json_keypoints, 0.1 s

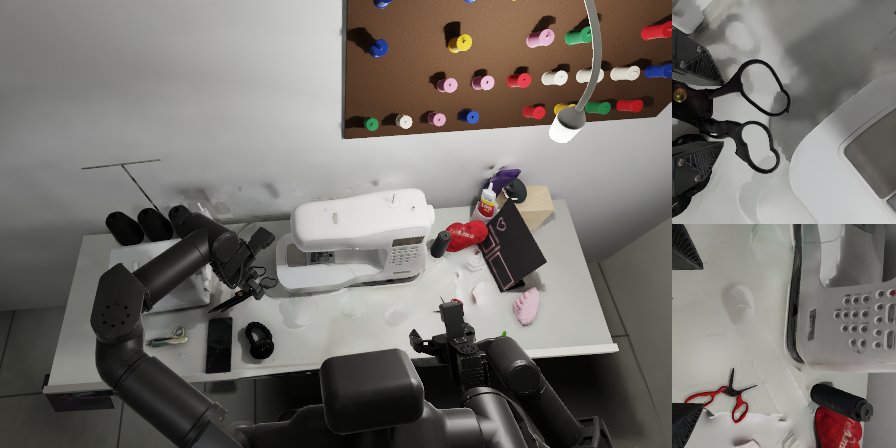R 268 -224 167, 56 8 -83, 15 -99 1, 108. L 410 279 117, 0 -1 -100, -61 -79 1, 54. Camera 20 45 1293, 45 -2 -89, -5 -100 -1
{"right": {"points": [200.6, -233.1, 266.0, 258.4, -160.7, 166.5, 277.0, -287.3, 167.4]}, "left": {"points": [410.1, 279.7, 237.2, 387.4, 249.4, 117.5, 432.3, 307.8, 116.8]}}

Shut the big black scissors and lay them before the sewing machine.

{"left": {"points": [391.0, 256.5, 240.0, 378.2, 244.0, 120.2, 402.5, 266.6, 119.8]}}
